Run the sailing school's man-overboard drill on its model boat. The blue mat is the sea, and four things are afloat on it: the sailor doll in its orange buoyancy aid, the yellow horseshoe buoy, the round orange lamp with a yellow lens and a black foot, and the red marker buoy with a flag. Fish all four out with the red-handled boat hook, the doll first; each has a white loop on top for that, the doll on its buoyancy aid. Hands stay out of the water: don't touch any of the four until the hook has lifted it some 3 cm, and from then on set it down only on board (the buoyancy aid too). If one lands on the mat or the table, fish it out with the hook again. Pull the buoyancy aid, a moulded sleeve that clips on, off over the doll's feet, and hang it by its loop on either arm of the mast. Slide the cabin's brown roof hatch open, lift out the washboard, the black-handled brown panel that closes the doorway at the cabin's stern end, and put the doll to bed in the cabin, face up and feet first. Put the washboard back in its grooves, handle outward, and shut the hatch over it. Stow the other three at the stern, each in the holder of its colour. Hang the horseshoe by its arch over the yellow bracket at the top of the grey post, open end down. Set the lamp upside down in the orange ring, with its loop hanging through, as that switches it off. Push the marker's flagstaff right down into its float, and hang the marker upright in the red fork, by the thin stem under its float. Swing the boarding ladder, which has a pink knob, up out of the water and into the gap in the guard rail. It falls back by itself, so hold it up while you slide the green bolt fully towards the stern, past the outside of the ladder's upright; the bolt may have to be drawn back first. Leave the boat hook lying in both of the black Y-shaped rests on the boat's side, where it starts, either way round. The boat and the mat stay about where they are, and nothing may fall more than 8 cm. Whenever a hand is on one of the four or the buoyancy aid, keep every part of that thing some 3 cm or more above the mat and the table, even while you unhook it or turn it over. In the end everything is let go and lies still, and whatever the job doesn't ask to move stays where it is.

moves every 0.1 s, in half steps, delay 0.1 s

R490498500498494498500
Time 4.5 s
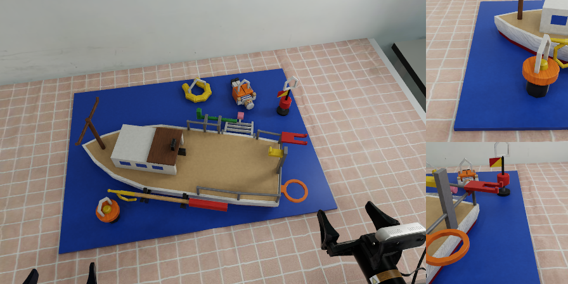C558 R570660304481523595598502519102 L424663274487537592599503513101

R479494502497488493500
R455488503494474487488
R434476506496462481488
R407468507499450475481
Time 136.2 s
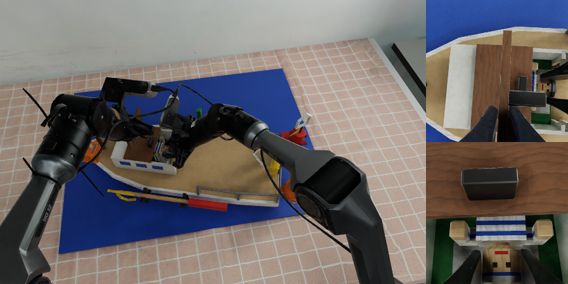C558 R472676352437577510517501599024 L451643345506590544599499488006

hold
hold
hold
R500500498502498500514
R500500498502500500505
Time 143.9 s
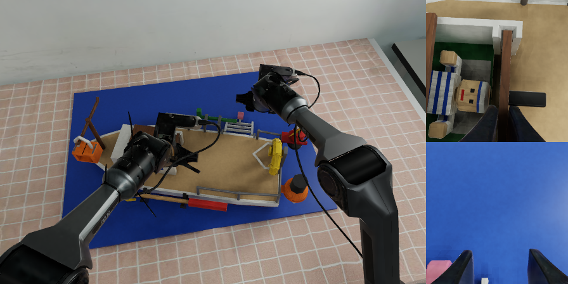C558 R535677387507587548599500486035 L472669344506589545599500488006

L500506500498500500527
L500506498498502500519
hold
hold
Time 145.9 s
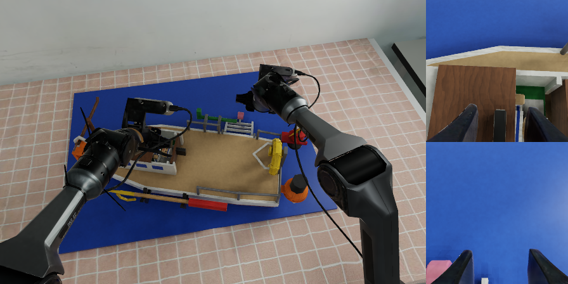C558 R535677387507587548599500486035 L457660351508580559599500487031

L498526502
L498516502
L498508502
L504502501
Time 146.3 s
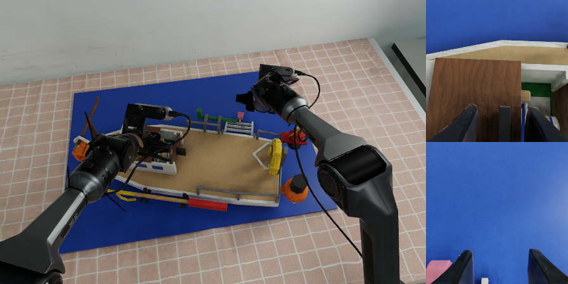C558 R535677387507587548599500486035 L457663351509580559599499486031

L510502500
L527502497
L542500496
L556498493
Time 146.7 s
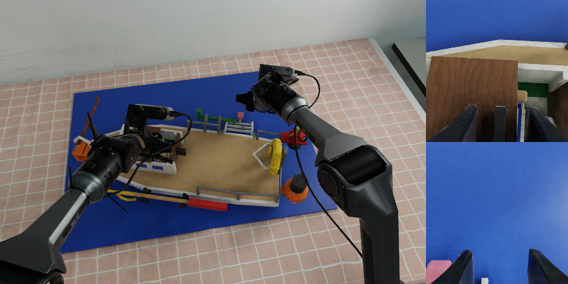C558 R535677387507587548599500486035 L461664351509580559599499487031

L558496493
L548496495
L542496496
L537496497
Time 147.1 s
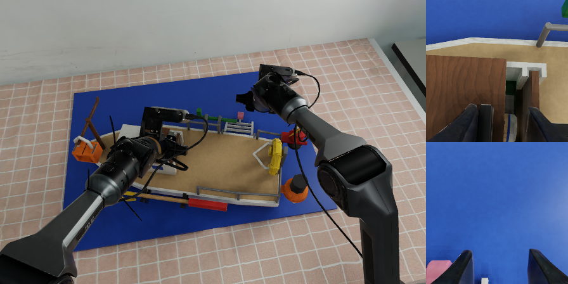C558 R535677387507587548599500486035 L468664350509580559599499487031

L535496497
L531496498
L520494500
L518494499
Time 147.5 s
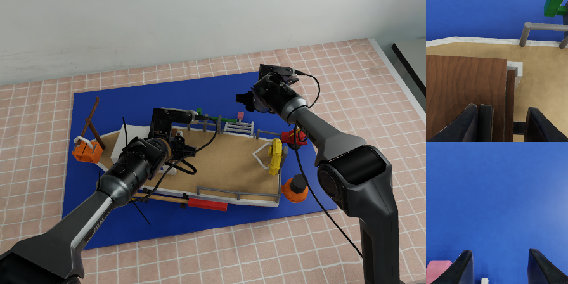C558 R535677387507587548599500486035 L472664349509580559599499487031

L520494500
L523494498
L520494500
L516496499
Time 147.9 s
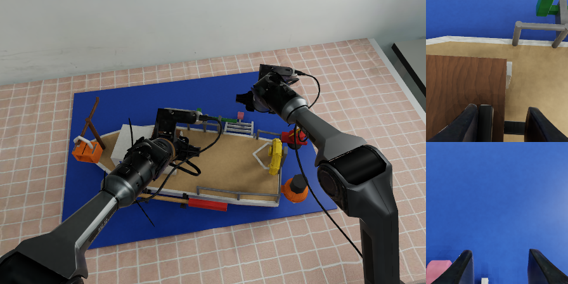C558 R535677387507587548599500486035 L474664349508580559599499487031

L514496501
L512494500
L510494502
L506494501
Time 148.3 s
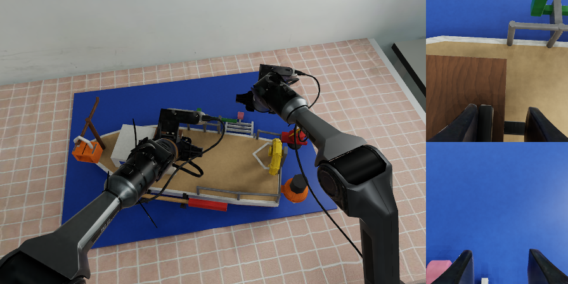C558 R535677387507587548599500486035 L475664349508580559599499487031

L506494501
L506494501
L506494501
L506494501
L506494501
L506496501
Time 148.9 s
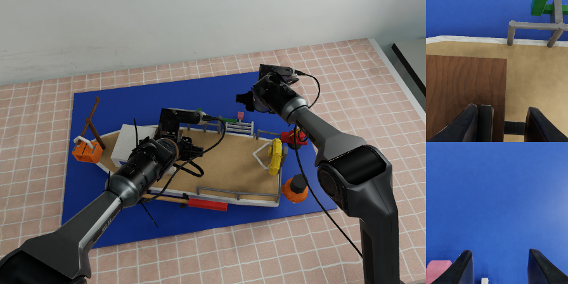C558 R535677387507587548599500486035 L475664349507581559599500488031

L506496501
L506496501
L506496501
L504496501
L502488500
L500482502
L500464512500504498500
